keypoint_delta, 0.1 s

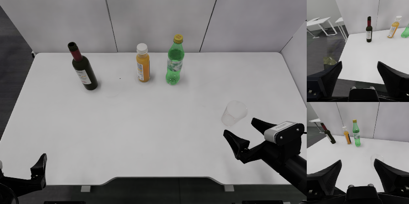R 237 472 189, -42 43 80, 91 13 40, 90. L -312 445 99, -19 55 81, 98 19 10, 99. Camera 683, 0 87 50, 100 0 0

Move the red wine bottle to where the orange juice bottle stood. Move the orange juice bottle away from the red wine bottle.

R475512531501492503491489504 L503510534507493504506500506
